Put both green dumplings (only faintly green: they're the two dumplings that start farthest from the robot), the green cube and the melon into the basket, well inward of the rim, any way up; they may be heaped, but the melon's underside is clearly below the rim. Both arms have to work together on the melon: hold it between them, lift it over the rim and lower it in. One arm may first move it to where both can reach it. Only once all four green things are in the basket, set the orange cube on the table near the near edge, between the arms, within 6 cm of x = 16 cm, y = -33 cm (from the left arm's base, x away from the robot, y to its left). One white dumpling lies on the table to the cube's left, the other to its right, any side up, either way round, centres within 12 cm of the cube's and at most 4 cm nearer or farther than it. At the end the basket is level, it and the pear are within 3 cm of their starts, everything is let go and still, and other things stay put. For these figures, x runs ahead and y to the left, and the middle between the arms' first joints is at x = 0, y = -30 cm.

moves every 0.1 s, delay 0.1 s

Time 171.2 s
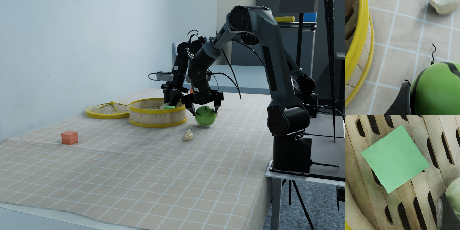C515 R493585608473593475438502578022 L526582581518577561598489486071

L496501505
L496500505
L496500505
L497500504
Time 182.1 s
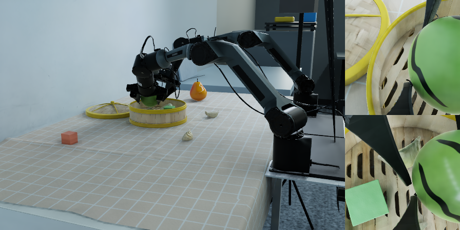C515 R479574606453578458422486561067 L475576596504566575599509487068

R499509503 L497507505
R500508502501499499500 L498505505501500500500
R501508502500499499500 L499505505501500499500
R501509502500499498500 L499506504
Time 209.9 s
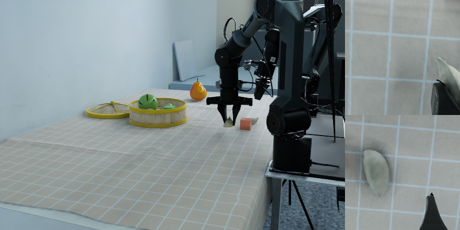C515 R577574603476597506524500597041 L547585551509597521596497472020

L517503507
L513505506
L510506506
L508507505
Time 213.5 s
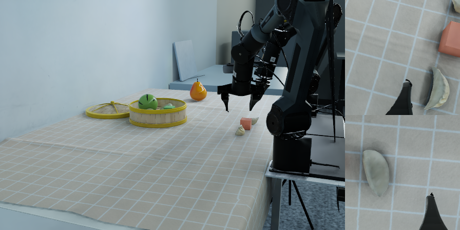C515 R577574603476597506524500597041 L550571554504583556600499494069

L495489499508495500500
L497494499504498501500
L498497498
L499497498
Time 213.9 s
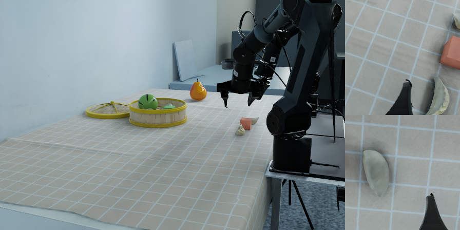C515 R577574603476597506524500597041 L549569554502579561600499498069

L499497498
L498497498
L498499498
L499500498
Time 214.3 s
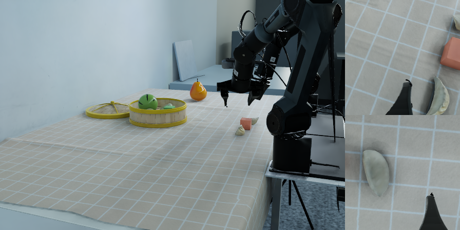C515 R577574603476597506524500597041 L549568554502579561600499498069

hold
hold
hold
hold
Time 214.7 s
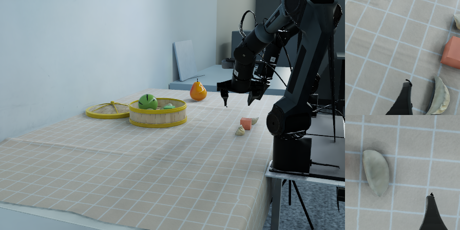C515 R577574603476597506524500597041 L549568554501579562600499499069

hold
hold
hold
hold
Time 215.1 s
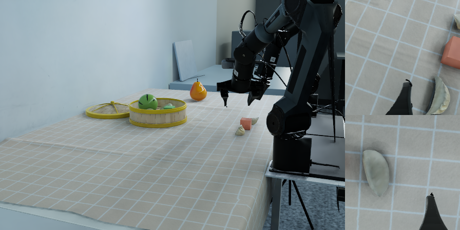C515 R577574603476597506524500597041 L549568554501579562600499499069

hold
hold
hold
hold
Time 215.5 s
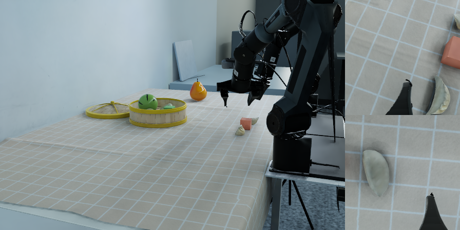C515 R577574603476597506524500597041 L549568554501579562600499498069

hold
hold
hold
hold
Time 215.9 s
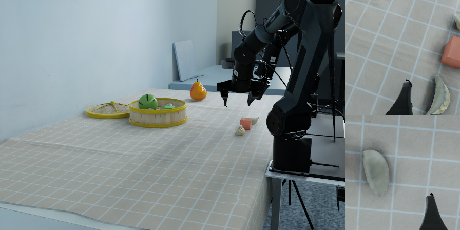C515 R577574603476597506524500597041 L549568554501579562600499498069

done
